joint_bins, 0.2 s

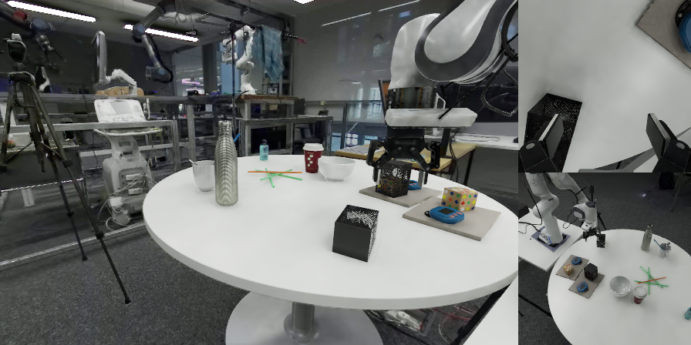R joints 8 -9 1 -159 3 149 54, 371 60 120, -3 1 -100, -72 -70 2, 87. Camera 71 625 300, 82 -51 -26, -53 -85 1

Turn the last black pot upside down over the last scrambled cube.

128 131 148 129 110 133 175 255
